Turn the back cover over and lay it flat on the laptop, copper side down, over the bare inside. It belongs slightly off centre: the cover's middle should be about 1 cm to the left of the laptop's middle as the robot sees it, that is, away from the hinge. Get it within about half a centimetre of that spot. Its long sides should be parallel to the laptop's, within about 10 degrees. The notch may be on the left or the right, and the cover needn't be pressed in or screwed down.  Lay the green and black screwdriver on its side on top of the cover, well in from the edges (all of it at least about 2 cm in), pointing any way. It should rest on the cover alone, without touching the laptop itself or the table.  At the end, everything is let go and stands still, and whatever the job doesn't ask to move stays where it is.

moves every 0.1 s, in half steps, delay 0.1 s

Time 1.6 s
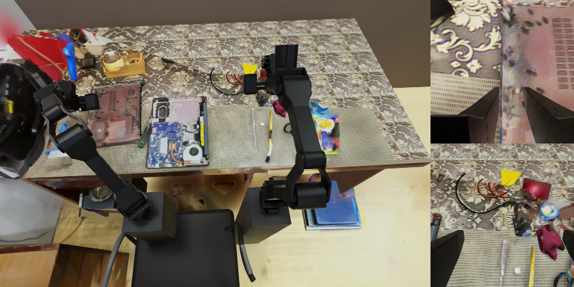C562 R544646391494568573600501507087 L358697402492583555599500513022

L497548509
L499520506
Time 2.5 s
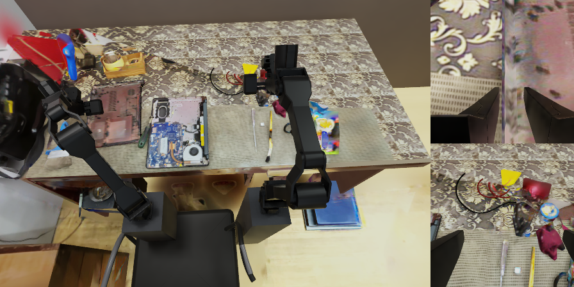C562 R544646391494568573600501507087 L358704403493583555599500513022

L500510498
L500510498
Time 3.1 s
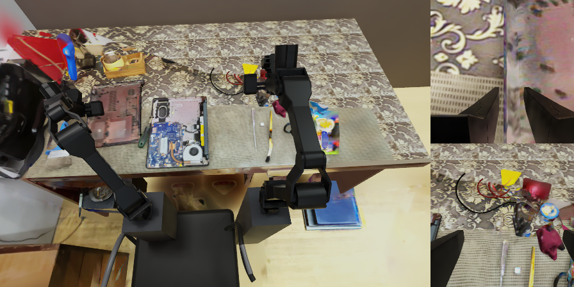C562 R544646391494568573600501507087 L358706403493583555599500513022

L500510500
L502512498
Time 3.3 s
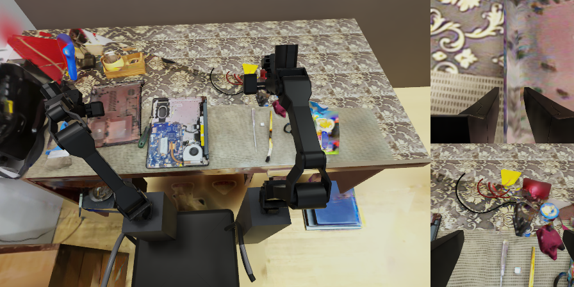C562 R544646391494568573600501507087 L358707403493583555599500513022

L500506500
L500508500
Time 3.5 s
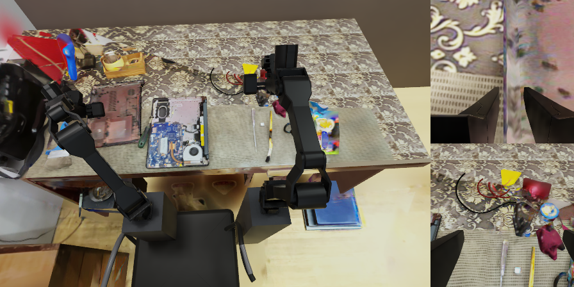C562 R544646391494568573600501507087 L358708403493583555599500513022

L500508500
L500508500
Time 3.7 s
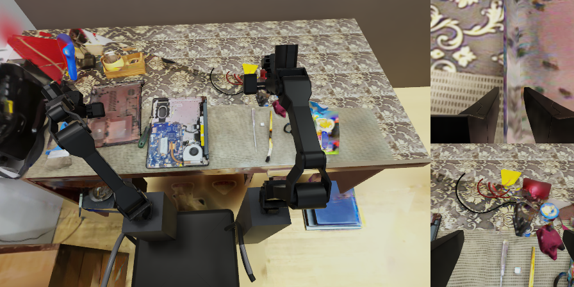C562 R544646391494568573600501507087 L358708403493583556599500513022

L500500500
L500500500
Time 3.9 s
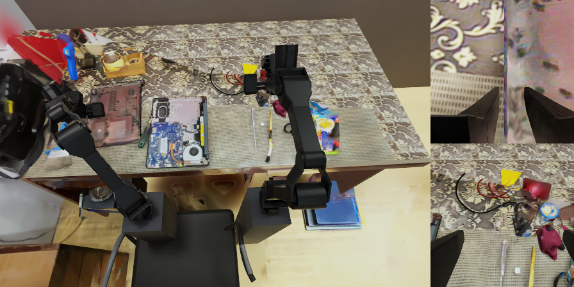C562 R544646391494568573600501507087 L357708403493583556599500513022

hold
hold
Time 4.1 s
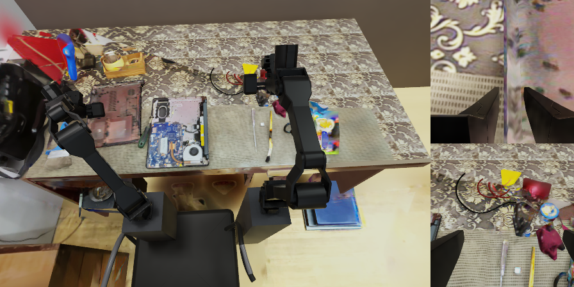C562 R544646391494568573600501507087 L358708403493583556599500513022

L500502500500500500478
L500504500500500500478
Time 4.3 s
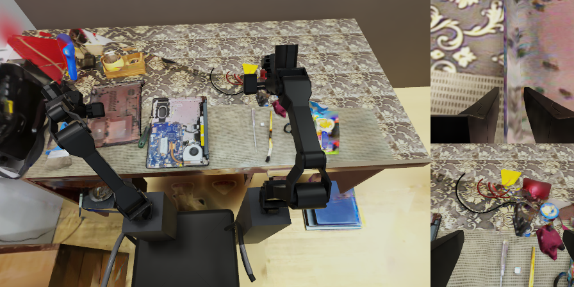C562 R544646391494568573600501507087 L358708403493583556599500513016

L500504498500500500491
hold
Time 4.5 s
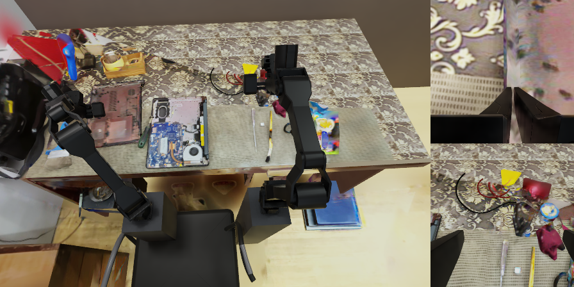C562 R544646391494568573600501507087 L358708403493582556599500513001

hold
hold
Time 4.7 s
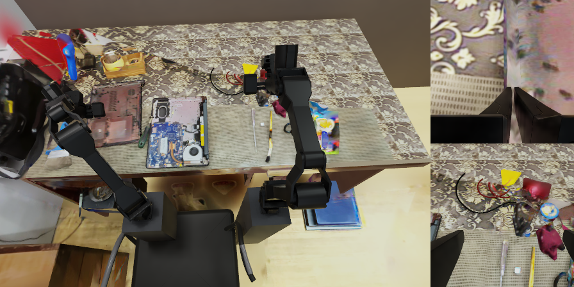C562 R544646391494568573600501507087 L358708403493582556599500513001

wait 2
L500486500497498509500
L502470500495498517500
L500442498494498529500
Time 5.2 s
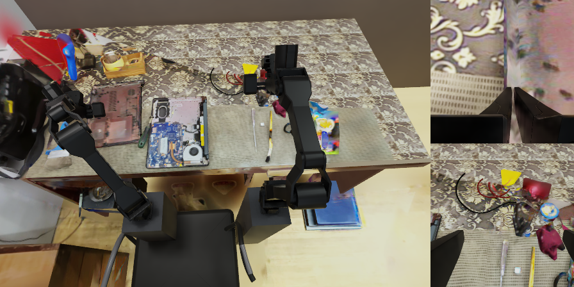C562 R544646391494568573600501507087 L358707403488583554599505514001

L502422500496498537500
L504414501494498541500
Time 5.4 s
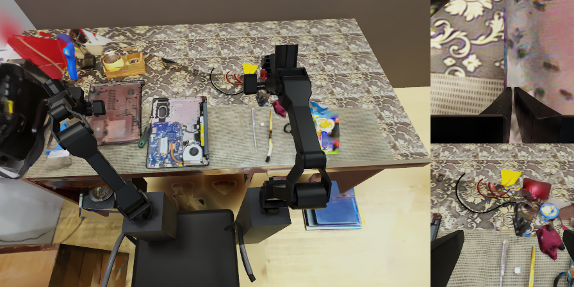C562 R544646391494568573600501507087 L358700403478582552598517513001

L502412500495500543500
L502412500495500543500
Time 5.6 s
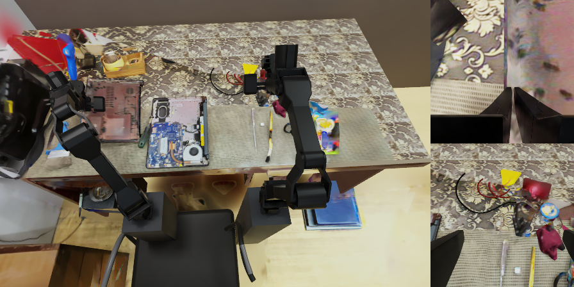C562 R544646391494568573600501507087 L358693403469580551595528513001

L502412498495498545500
L506414499495500545500
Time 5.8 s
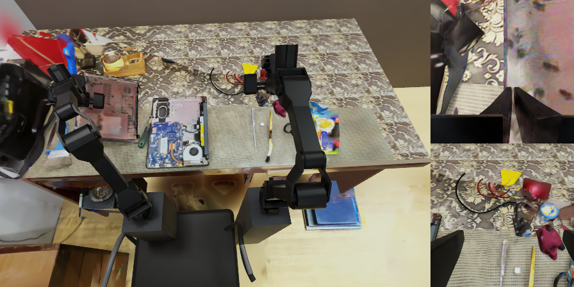C562 R544646391494568573600501507087 L358683403454575548588546511001

L510414498495502545500
L516420498497508543500
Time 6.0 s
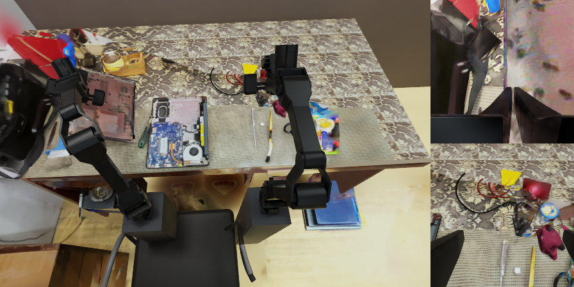C562 R544646391494568573600501507087 L359677403446570548582557510001

L524428496496512541500
L530438495498516541500
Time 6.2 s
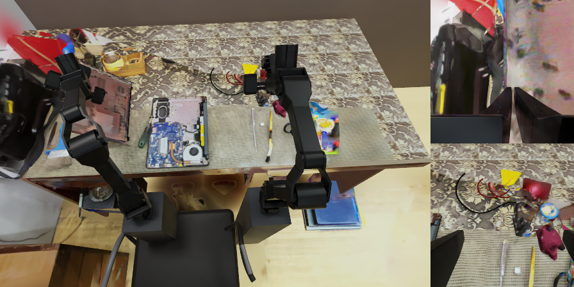C562 R544646391494568573600501507087 L360669403438562548573568506001

L534446497498520539500
L536454496500524538500
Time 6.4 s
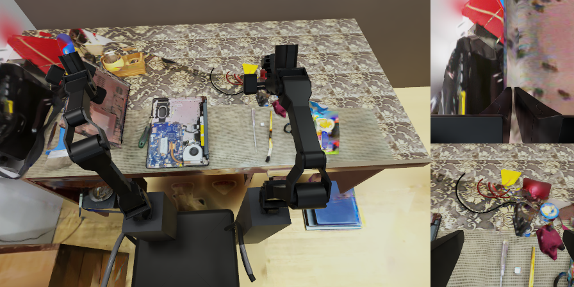C562 R544646391494568573600501507087 L364664403433554552563578500001

L536456496502526538500
L540462496504526538500
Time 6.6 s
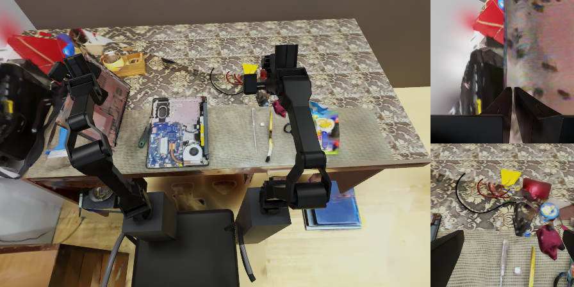C562 R544646391494568573600501507087 L367660403432545557552585495001

L540462496506526536500
L540466496508526535500
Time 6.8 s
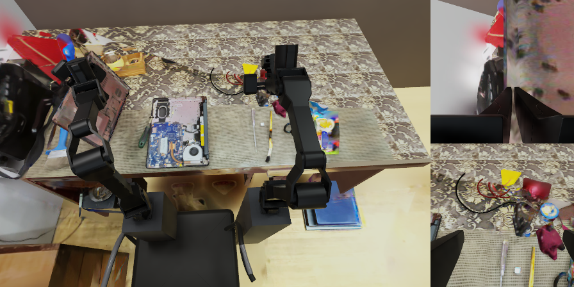C562 R544646391494568573600501507087 L371655402432534566537592491001

L542470495508526535500
L542478495510524537500
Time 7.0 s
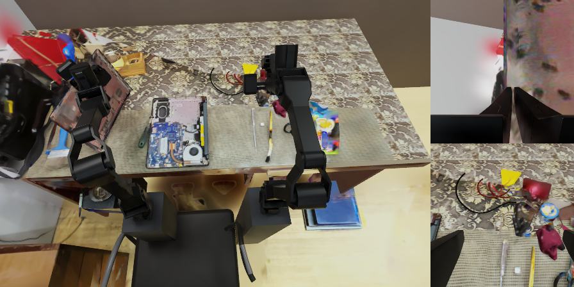C562 R544646391494568573600501507087 L374653402435527571528595490001

L542482495512522539500
L538490496514518538500
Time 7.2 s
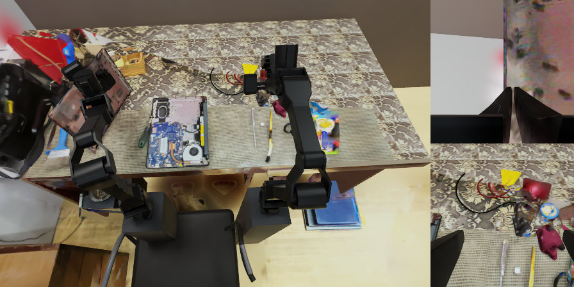C562 R544646391494568573600501507087 L378652402438517577515598491001

L536494496516516538500
L528498498513510530500
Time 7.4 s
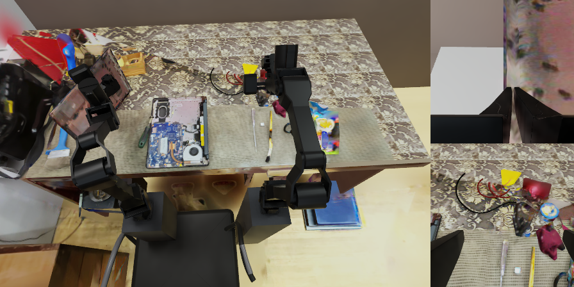C562 R544646391494568573600501507087 L382651401442502582499600497001

L520498499512504522500
L510498498506502511500
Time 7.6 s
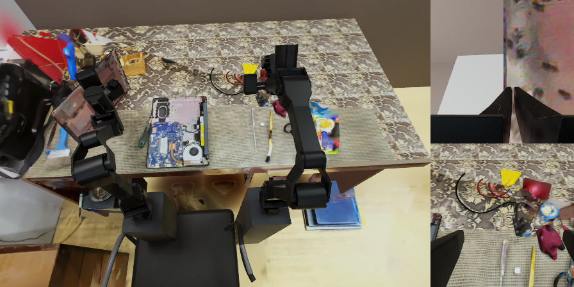C562 R544646391494568573600501507087 L384651401444496583492600499001

L504496499
L500494500
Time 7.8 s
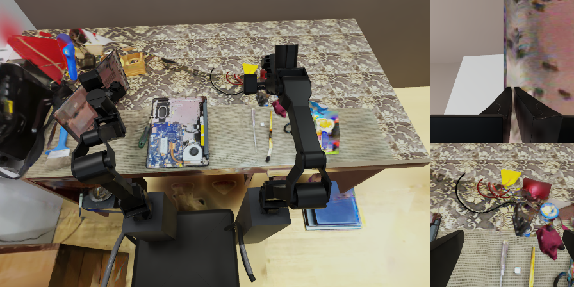C562 R544646391494568573600501507087 L385652401444493583489599501001

L502492500
L502492500
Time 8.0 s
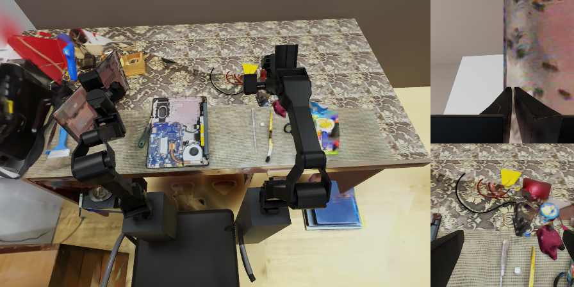C562 R544646391494568573600501507087 L385652401445494583489599500001

L500494500
L502496500
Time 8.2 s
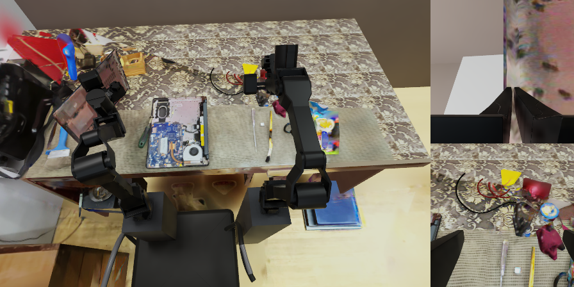C562 R544646391494568573600501507087 L385651401445493583489599501001

hold
hold
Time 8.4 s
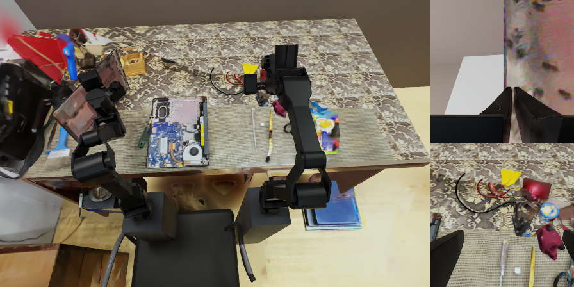C562 R544646391494568573600501507087 L385651401445493583489599501001

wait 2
L498514500
L498528502
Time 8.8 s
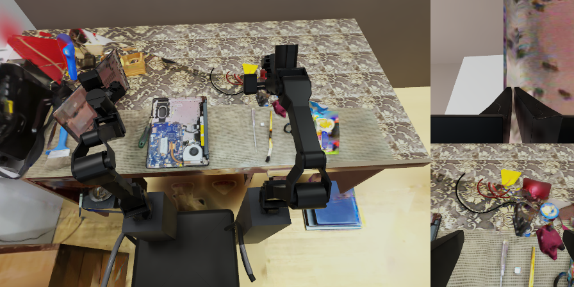C562 R544646391494568573600501507087 L385651401445493583489599501001

L504524499
L511516494
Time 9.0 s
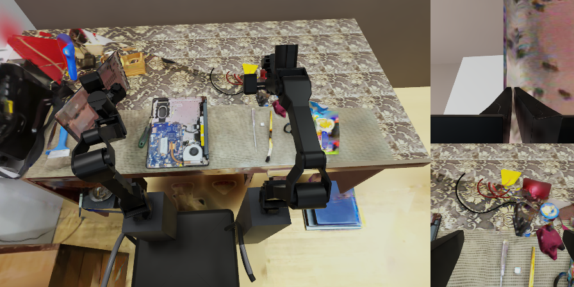C562 R544646391494568573600501507087 L385653401445492583489599502001

L525514490497500496500
L536514486497500494500
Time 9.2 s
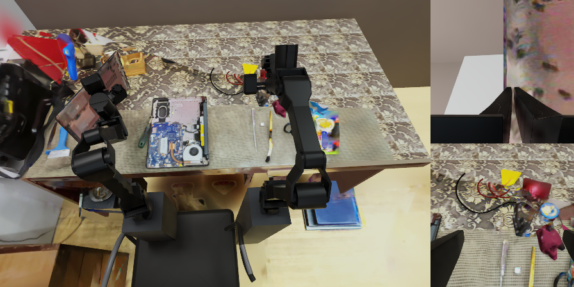C562 R544646391494568573600501507087 L387654400445492583488599502001

L538514486494500487500
L534516486491500481500
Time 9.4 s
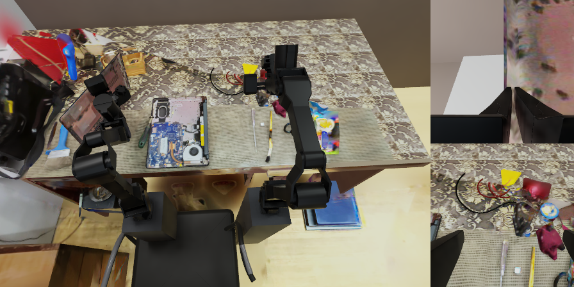C562 R544646391494568573600501507087 L390654399444493583491600502001

L528512487488500476499
L525514490488502474499
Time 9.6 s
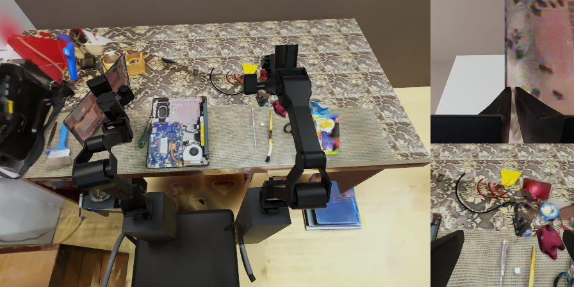C562 R544646391494568573600501507087 L393655397444500583497600499002

L523514490487502472498
L523512492487500472498
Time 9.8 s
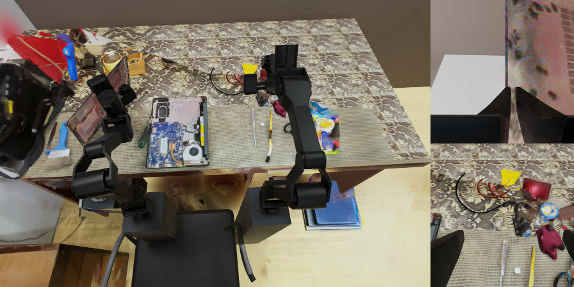C562 R544646391494568573600501507087 L395656396445508583507600495003

L515510496485498470498
L508506497483496470497
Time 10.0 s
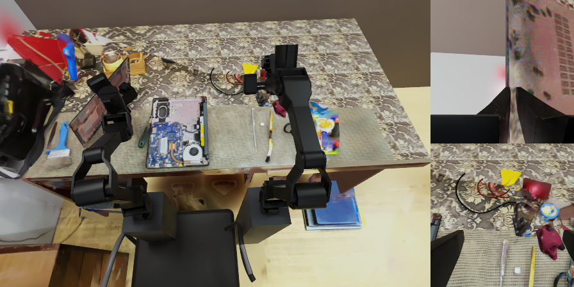C562 R544646391494568573600501507087 L397656396445516582516598491004

L502504500483496468514
L500502500483494468505
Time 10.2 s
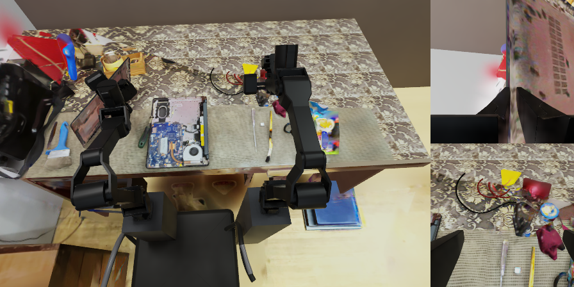C562 R544646391494568573600501507087 L398657395446529579529594485005

L496500503483494468509
L494496503483494468500
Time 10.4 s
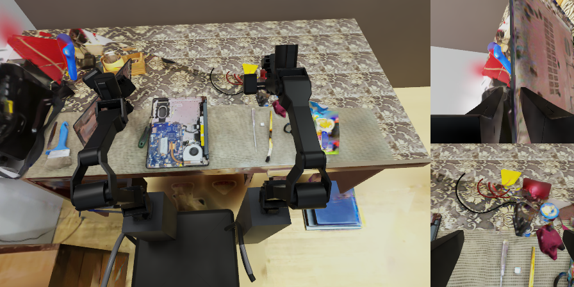C562 R544646391494568573600501507087 L398657396449540576540589480008

L492498503483494468513
L494500503481494469507
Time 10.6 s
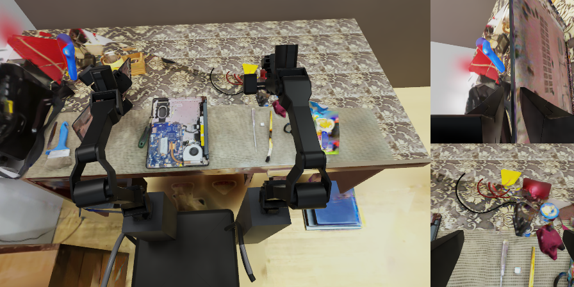C562 R544646391494568573600501507087 L397657396451547573548585477015

L492500503481494469512
L490502504481494469507
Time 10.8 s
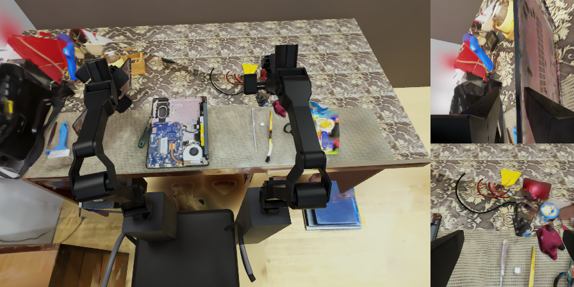C562 R544646391494568573600501507087 L397657396455557569557577473022

L492502503481494469507
L496504501481496469500
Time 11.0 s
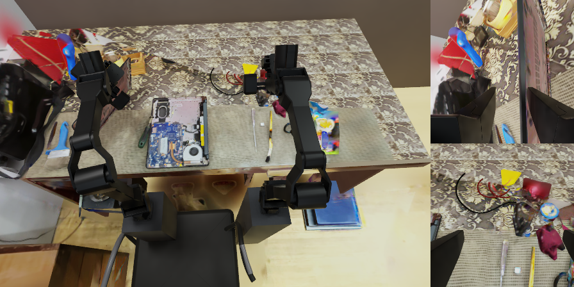C562 R544646391494568573600501507087 L396657397462568563568567469028

L496504501479496471500
L496506501479496471500
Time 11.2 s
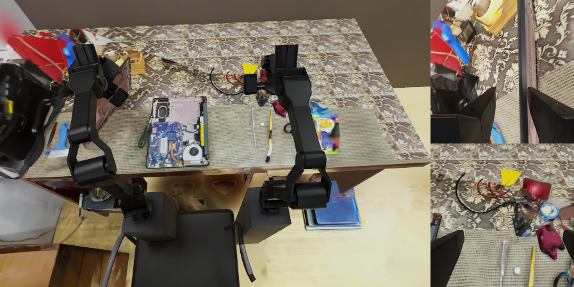C562 R544646391494568573600501507087 L396657397467574559573559467028

L498506500479496469500
L500506500481496469500
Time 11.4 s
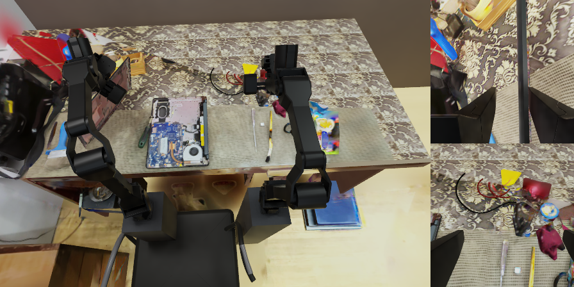C562 R544646391494568573600501507087 L395657397474581553579549464028

L500506500481498473500
L500508500484498478500
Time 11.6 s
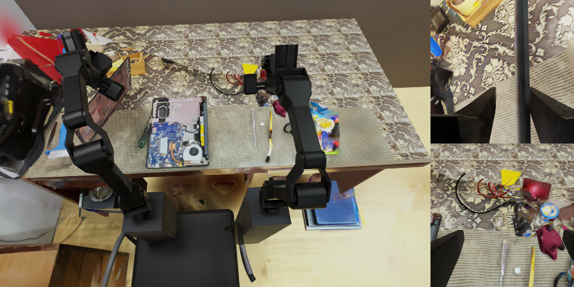C562 R544646391494568573600501507087 L395658397482586547585538463028

L506506497490500487488
L513506494495500495488
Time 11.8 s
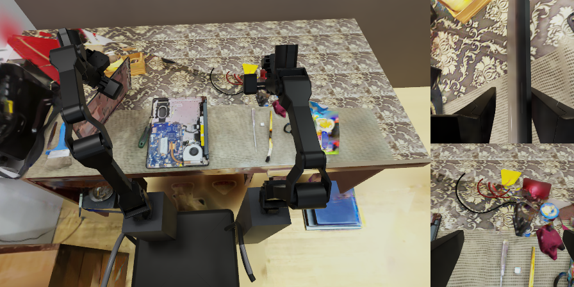C562 R544646391494568573600501507087 L395658397488589543587530461025

L511506494498500498478
L511506494500500500490
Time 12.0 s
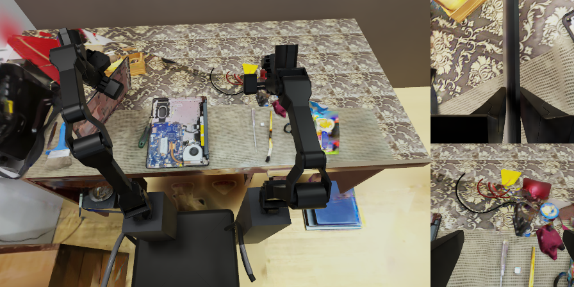C562 R544646391494568573600501507087 L397659396489590542587529461009

L506504497500500500493
L502504498498500500493
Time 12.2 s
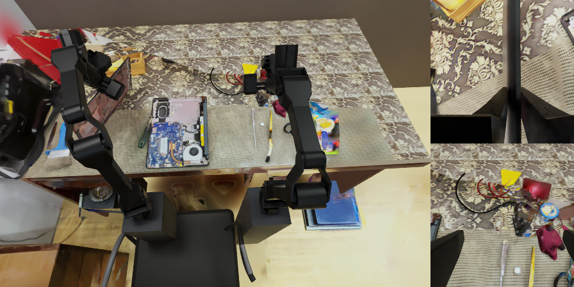C562 R544646391494568573600501507087 L397659396489590543587529461008

L500504500498498498493
hold
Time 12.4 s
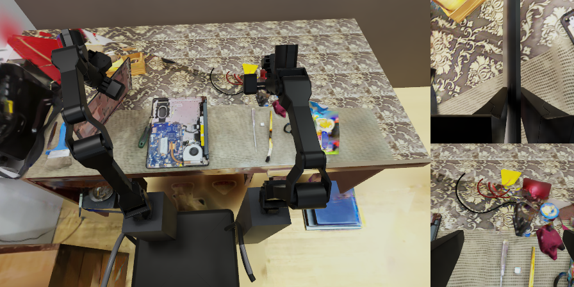C562 R544646391494568573600501507087 L397659396489590543587529461008

L502480498
L502458498
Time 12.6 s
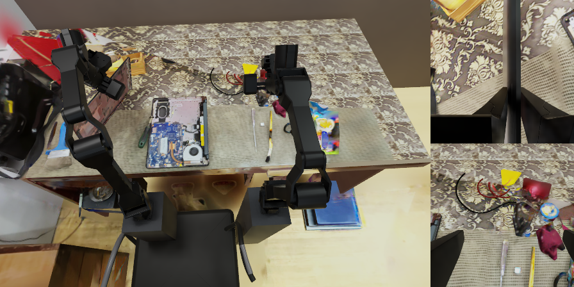C562 R544646391494568573600501507087 L397658396489590542588528461008

L527444494502494500493
L552442486502488500493
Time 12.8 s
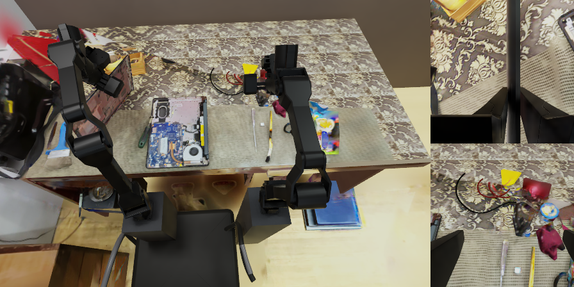C562 R544646391494568573600501507087 L399654396489590542588528462008

L582468479500480500493
L595488475500474500493
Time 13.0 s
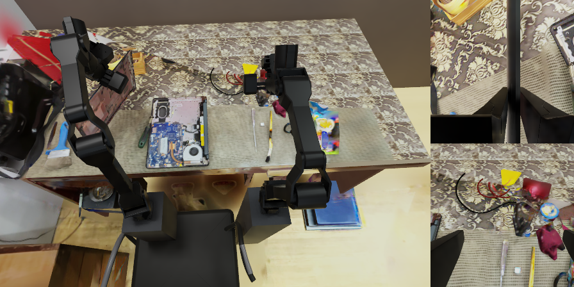C562 R544646391494568573600501507087 L407648394487590541590528467008

L603502474500474500493
L603500474502474498493
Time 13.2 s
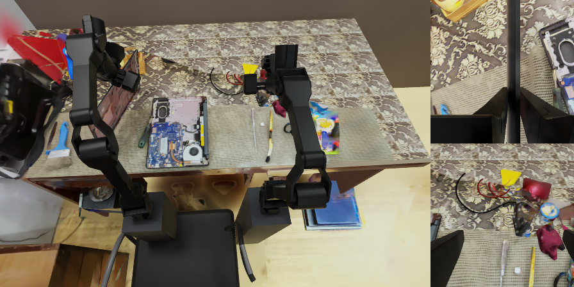C562 R544646391494568573600501507087 L416648392484590540592528474008

L605500471502474498493
L605500471500474498493
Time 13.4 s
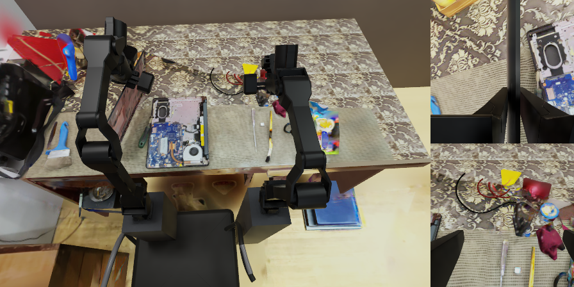C562 R544646391494568573600501507087 L427648390480590539594528482008

L601500472500474500493
L597498475500474500493
